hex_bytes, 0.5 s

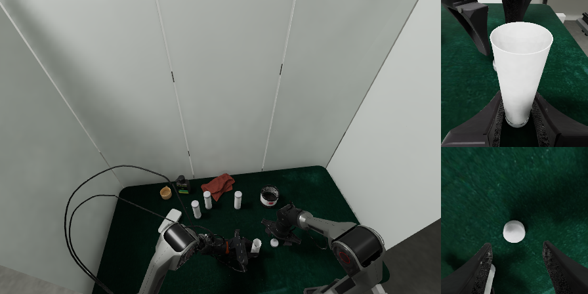R 222 910 333, 0 100 0, 83 0 -55, 60. L 119 929 291, 90 43 10, 12 -1 -99, 31. Camera 975, -2 71 70, 100 3 0

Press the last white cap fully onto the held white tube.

7F280280A7F980480B64F800800800800800800FFF
